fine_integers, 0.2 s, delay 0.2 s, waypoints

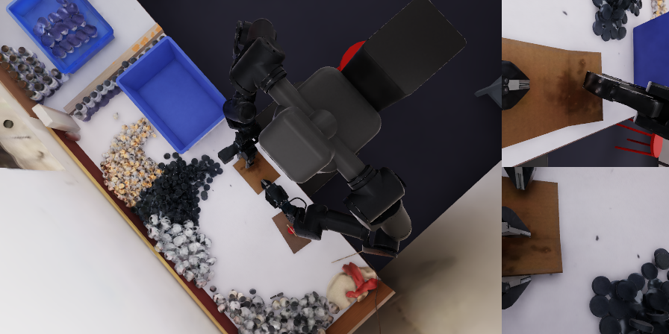R 178 -95 38, 35 26 -90, -3 -96 -29, 46. L 179 33 22, -1 -75 -66, -100 3 -1, 0. Camera 220 -10 1418, -3 -4 -100, -75 67 0
17823,-9540,3784,-28089,1130,-4988,4583,17852,3307,2189,16893,-17445,7767,0

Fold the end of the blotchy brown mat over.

17952,-7126,6478,-27910,1165,-4994,4463,17567,3660,1615,17098,-17428,7505,0
